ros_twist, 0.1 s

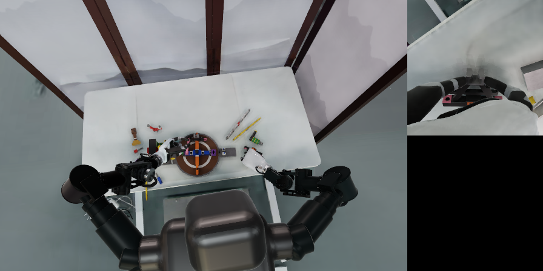R 356 -213 29, 26 -12 -96, 46 89 1, 21, tips -30 132 183, -35 170 191, -34 130 137, -57 133 135, -75 133 133. L 409 70 220, 25 -97 6, 83 18 -52, 25, tips 47 129 181, 54 170 189, 48 129 136, 70 130 131, 89 132 128. Camera 40 19 1244, 36 -2 -93, -8 -100 -2

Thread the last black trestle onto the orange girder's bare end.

right_twist: {linear: {x: 0.001, y: 0.003, z: -0.002}, angular: {x: 0.00, y: 0.00, z: 0.00}}
right_gripper: {position: 0.000}
right_thumb: {thumb_x: 0.000, thumb_y: 0.000, thumb_z: 0.000}
right_index: {index_x: 0.000, index_y: 0.000, index_z: 0.000}
right_middle: {middle_x: 0.000, middle_y: 0.000, middle_z: 0.000}
right_ring: {ring_x: 0.000, ring_y: 0.000, ring_z: 0.000}
right_little: {little_x: 0.000, little_y: 0.000, little_z: 0.000}
left_twist: {linear: {x: 0.000, y: 0.000, z: 0.000}, angular: {x: 0.00, y: 0.00, z: 0.00}}
left_gripper: {position: 0.027}
left_thumb: {thumb_x: 0.000, thumb_y: 0.000, thumb_z: 0.000}
left_index: {index_x: 0.000, index_y: 0.000, index_z: 0.000}
left_middle: {middle_x: 0.000, middle_y: 0.000, middle_z: 0.000}
left_ring: {ring_x: 0.000, ring_y: 0.000, ring_z: 0.000}
left_little: {little_x: 0.000, little_y: 0.000, little_z: 0.000}
